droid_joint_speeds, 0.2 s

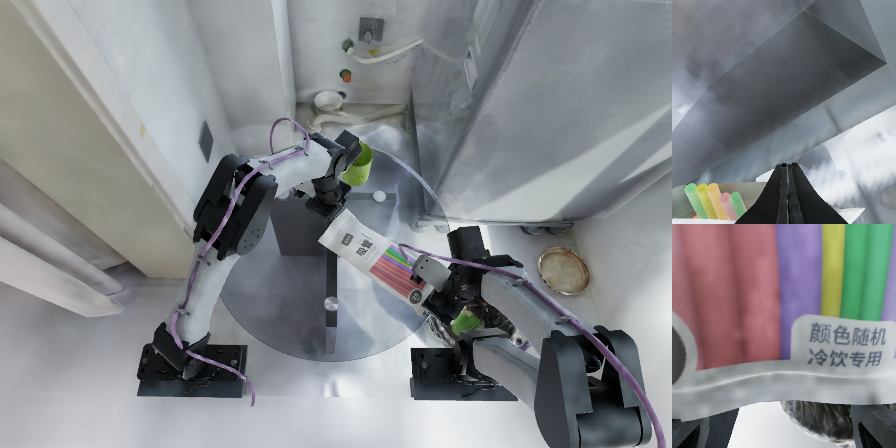R joints 7 64 20 -40 -5 -45, 146 -247 21, 10 10 -99, 79 -62 1, 71. L joints -36 136 105 -58 6 -90, 356 1 18, -5 -9 -99, 82 -58 1, 0. Camera -97 2 859, 45 -1 -89, 1 -100 2

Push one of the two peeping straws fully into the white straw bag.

[0.00, 0.00, 0.00, 0.00, 0.00, 0.00, 0.22, 0.03, 0.00, 0.02, -0.05, 0.00, 0.06, 1.00]
